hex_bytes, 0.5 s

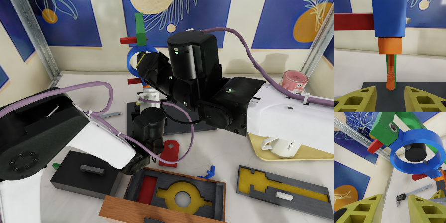R -46 281 423, -52 23 82, 65 73 20, 24. L -68 458 497, -13 6 99, 99 1 13, 27. Camera 606, -1 71 70, 100 1 0

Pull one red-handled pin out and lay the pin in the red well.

79972D90789699DC3ABD97F87FB80C800800800B96
